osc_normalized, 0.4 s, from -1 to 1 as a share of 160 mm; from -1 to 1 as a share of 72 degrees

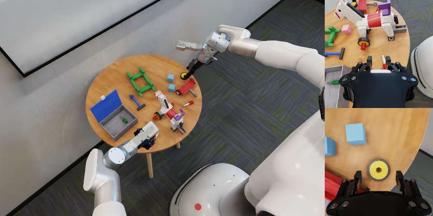R 611 -219 47, 35 23 -91, 55 -83 0, 56. L 439 166 97, 19 -76 -62, -97 -4 -26, 28. Camera 134 358 932, 38 -33 -86, -64 -77 0

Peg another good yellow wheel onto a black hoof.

[-0.005, 0.004, -0.011, 0.000, 0.000, 0.000, -0.62, -0.012, 0.047, -0.305, -0.036, 0.166, 0.163, 0.20]
